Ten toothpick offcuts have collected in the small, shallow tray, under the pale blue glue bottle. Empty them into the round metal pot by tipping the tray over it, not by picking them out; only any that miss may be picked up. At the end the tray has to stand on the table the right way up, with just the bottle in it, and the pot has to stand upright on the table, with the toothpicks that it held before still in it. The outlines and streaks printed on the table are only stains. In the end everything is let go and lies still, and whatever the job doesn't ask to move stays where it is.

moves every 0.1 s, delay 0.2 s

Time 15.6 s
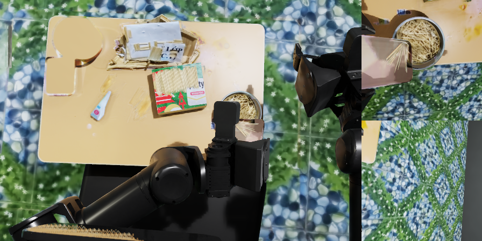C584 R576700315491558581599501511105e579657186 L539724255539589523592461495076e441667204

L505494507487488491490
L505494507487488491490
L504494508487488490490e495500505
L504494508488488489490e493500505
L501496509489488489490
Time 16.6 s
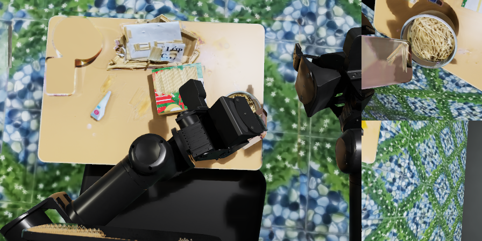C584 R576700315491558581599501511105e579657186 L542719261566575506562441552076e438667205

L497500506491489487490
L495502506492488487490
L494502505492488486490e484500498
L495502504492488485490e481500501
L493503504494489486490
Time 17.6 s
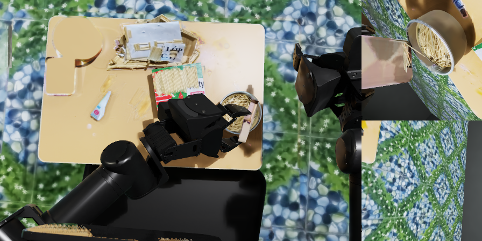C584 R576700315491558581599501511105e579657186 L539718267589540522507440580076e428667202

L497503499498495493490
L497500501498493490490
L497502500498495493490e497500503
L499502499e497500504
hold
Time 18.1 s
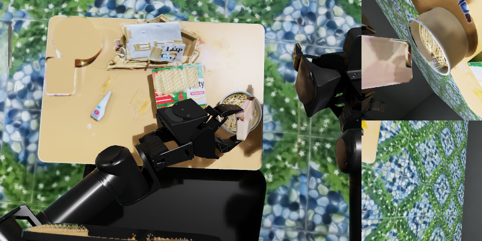C584 R576700315491558581599501511105e579657186 L536720267591528530490443582076e426667203

hold
L501498500
L501498500
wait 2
L489495499502501501490
L476491498504502503490
L465497498508504508490
L464500498512507510490
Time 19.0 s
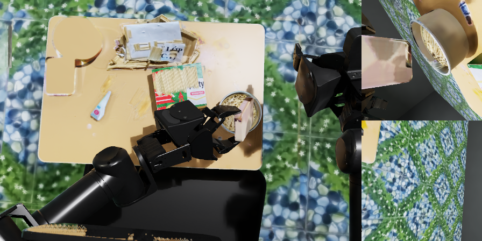C584 R576700315491558581599501511105e579657186 L532718267591528530491442581076e421666203

L468501498514508511490
L472501499514508512490
L474500499514508512490
L474501499514508512490
L474502499514508512490
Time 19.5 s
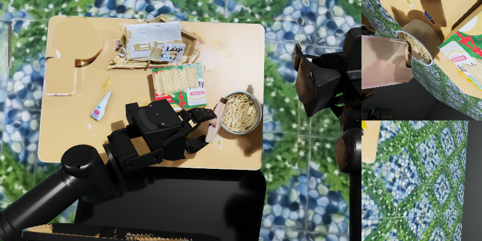C584 R576700315491558581599501511105e579657186 L516719265588540526515425564076e406662202

L475501498514508511490
L474501498514508511490
L474501499514508512490
L474501499514507512490
L475501499514507511490
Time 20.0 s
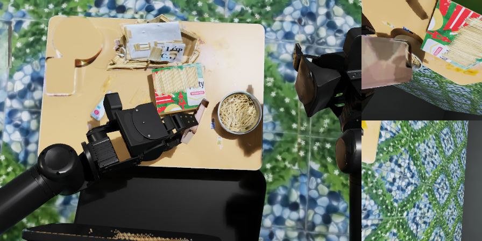C584 R576700315491558581599501511105e579657186 L504720264583550525537418543076e395657204

L475502497514508511490
L474502498514508512490
L474501498514508512490
L474501498514508512490e485487495
L475502497514508512490e486488494
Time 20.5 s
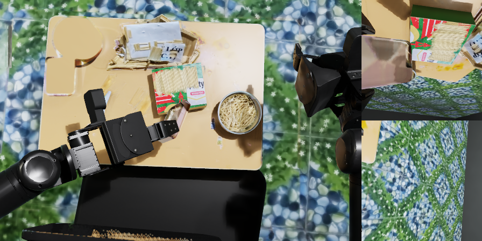C584 R576700315491558581599501511105e579657186 L491721264575560529559420515076e386651204

L474502498513507511490
L473502499513507511490
L474501498514507512490
L475501497514508512490
L475502497513508511490
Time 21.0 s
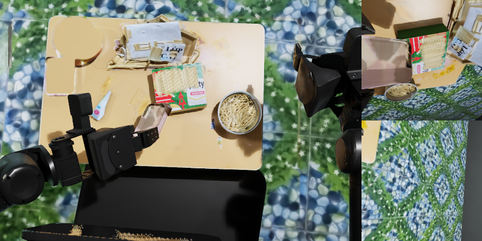C584 R576700315491558581599501511105e579657186 L476723263564568536576437484076e377643203

L474502498513508511490
L474502497514507512490
L476506497514507512490
L477510496513508512490
L481518498513508512490
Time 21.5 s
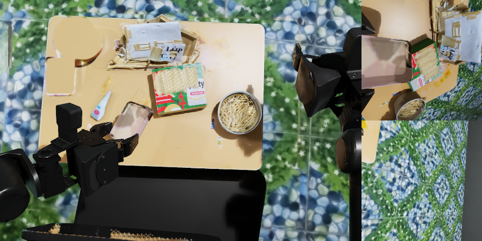C584 R576700315491558581599501511105e579657186 L464724262556570545582461459076e372637202

L485523499514507512490
L492529498513507512490
L496532498513507512490
L498536500510505509490e521523489
L498538500507503506490e523524490
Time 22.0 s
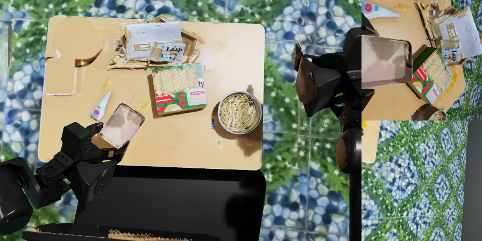C584 R576700315491558581599501511105e579657186 L458735262548568555580491441076e375640200

L496531500504501504490
L496525500
L499521502
L499513501500500500518
L498505501500500500518
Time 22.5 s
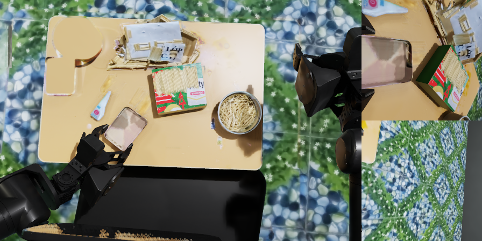C584 R576700315491558581599501511105e579657186 L458749261546567558578500438076e382648197

L499500501500500500515
L499500501500500500505
hold
hold
hold
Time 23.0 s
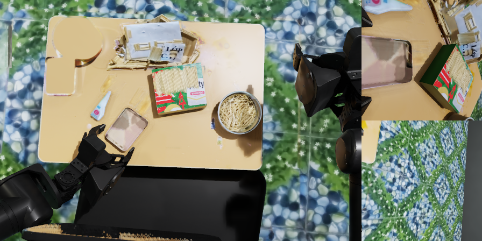C584 R576700315491558581599501511105e579657186 L458750261546567558578499438092e383648198

L497487499500499501500
L496474498
L495473504495500503460
L494479510491500506460
L491484522490500509460
L490489526489500509466
L487492529488500510478
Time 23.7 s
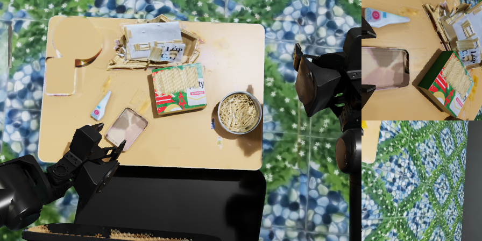C584 R576700315491558581599501511105e579657186 L454743263540576551579500439059e377643201

L487493528489499510488
L494494521494499506500e508507513
L496495517495500504500
L494498513493500505500
L494497516494499505500
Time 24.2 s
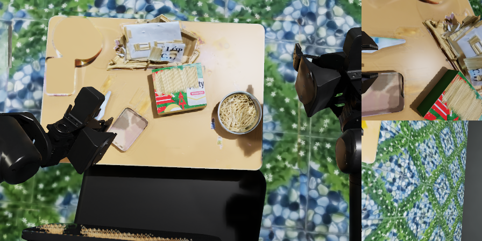C584 R576700315491558581599501511105e579657186 L448740273527590534579500439032e379644212

L495497514496499504500
L497499508498500502500
L497499506498500502500
L498500504497500502500
L498499507497500502500
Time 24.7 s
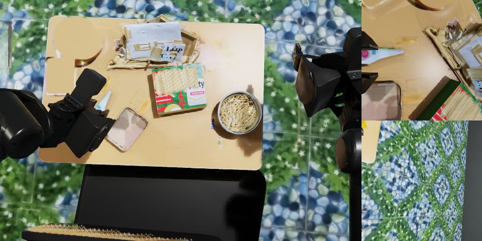C584 R576700315491558581599501511105e579657186 L445739278521594527579500439032e382646218

L497499508497499503500
L497499507497499503500
L498499506
L499499504
hold
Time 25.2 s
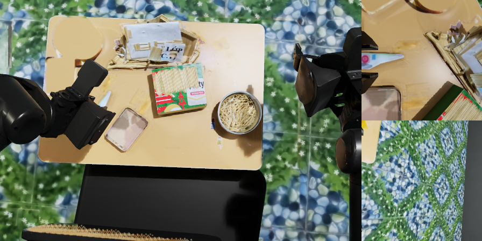C584 R576700315491558581599501511105e579657186 L444739281517596523580500440032e384647221

hold
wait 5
L502508504495500503500
L505515508491500506500
L507520510491500507500
L504523508492500507500
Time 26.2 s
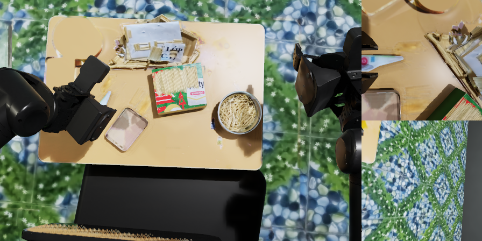C584 R576700315491558581599501511105e579657186 L445742282513598516580500440032e389649226

L501521504495501504500
L500518503
L497511500500500501468
L500504499500500500468
L500500500500500500478
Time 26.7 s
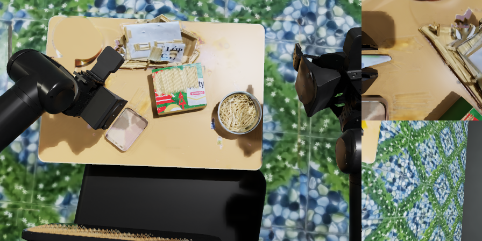C584 R576700315491558581599501511105e579657186 L446750285507599509580500439027e398652234

L500500500500500500481
L500500499500500500481
L500500500500500500481
L501488499
L502475498
L510477492
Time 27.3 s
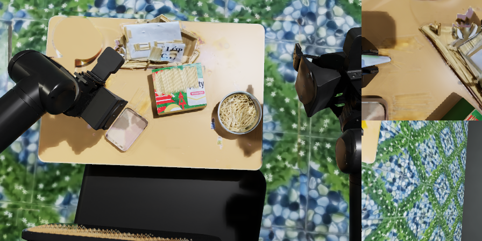C584 R576700315491558581599501511105e579657186 L446749284506599509580500439020e399652233

L517485484501501500490
L524495475e502505492
L524499477500502499490e502503495
L517502481
L514501485
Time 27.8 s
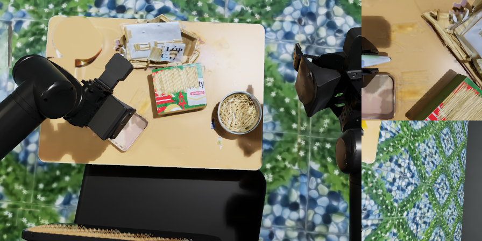C584 R576700315491558581599501511105e579657186 L454743277507599510579501439020e399654230

L512500489
L509500492500501499490
L507500493e498498503
L508500492e498497504
L504501494
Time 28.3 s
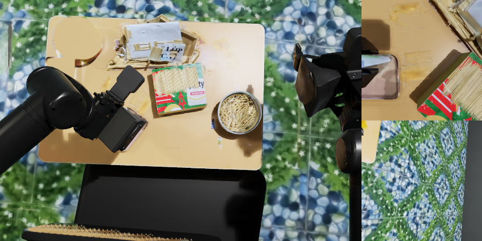C584 R576700315491558581599501511105e579657186 L460743272508599509578500438020e400655228

L503501495
L504500496
L506500494
L506500494500501500490
L504500496e499498504
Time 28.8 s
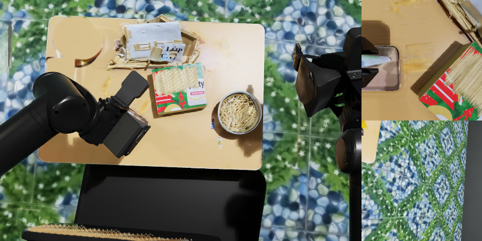C584 R576700315491558581599501511105e579657186 L462743269507599510578500437020e400655228

L502500498e498497505
hold
L497501501
hold
hold
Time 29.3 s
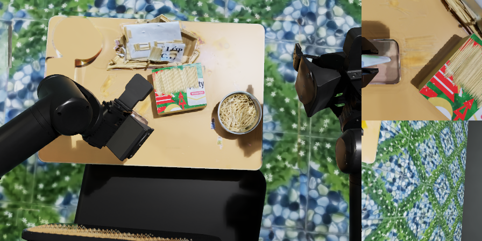C584 R576700315491558581599501511105e579657186 L463743268508599509577500437020e400655229

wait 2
L500508501500501500490
L501516501
L502517500
L503513498
L502506499500501500514
L502502499500501500510
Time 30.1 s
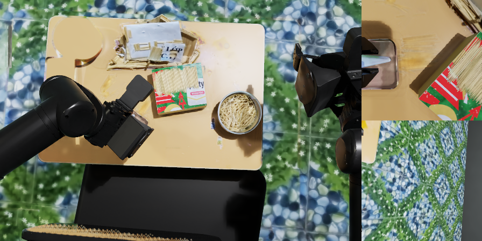C584 R576700315491558581599501511105e579657186 L463749269507599510577501436020e401655230

L503500500500501499508
L503500499
L501500500
L501499500
hold
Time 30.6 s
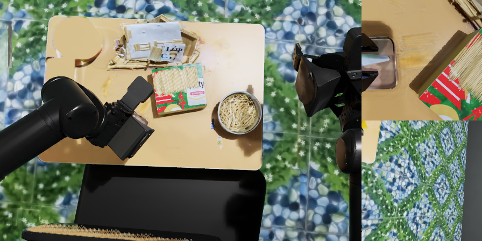C584 R576700315491558581599501511105e579657186 L463750269508599510576500435028e401655230

L500484499501500499500
L499469498502500498500
L496460496507500493540
L494459492512500489540
L492465487512500490540
L496469486510501491540
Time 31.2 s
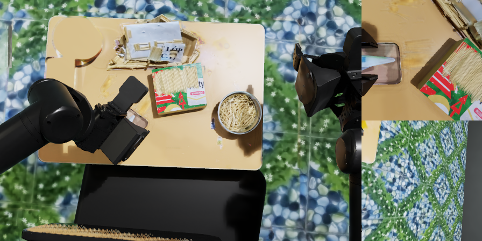C584 R576700315491558581599501511105e579657186 L461738268513598517577501436047e393652226

L499482491505501494537
L500494496501501498525
L502499499500500499512
L500500500
hold
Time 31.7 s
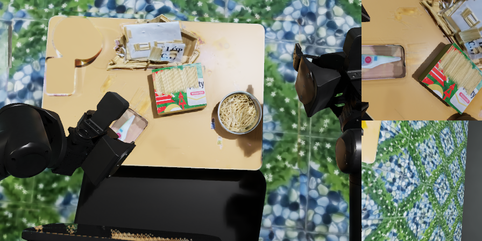C584 R576700315491558581599501511105e579657186 L459728264523593527576500435105e380644217

hold
hold
hold
hold
hold
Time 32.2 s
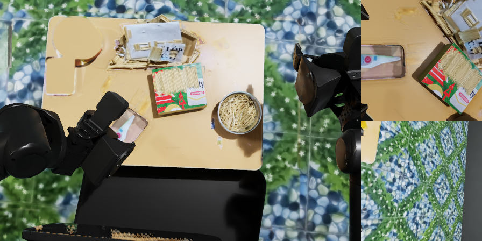C584 R576700315491558581599501511105e579657186 L459728264523593527576500436105e380644217

hold
hold
hold
hold
hold
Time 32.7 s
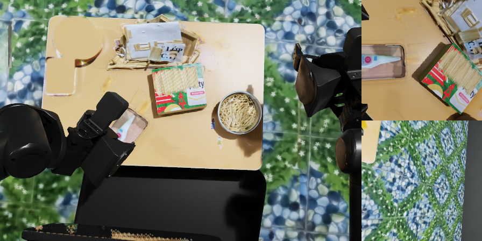C584 R576700315491558581599501511105e579657186 L459728264523593527576500436105e380644217

hold
hold
hold
hold
hold
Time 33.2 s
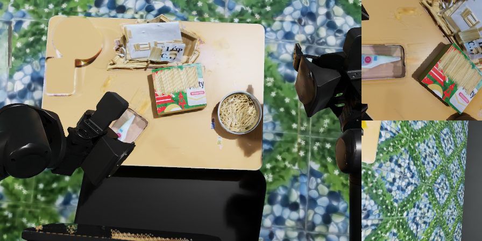C584 R576700315491558581599501511105e579657186 L459728264523593527576500436105e380644217

done
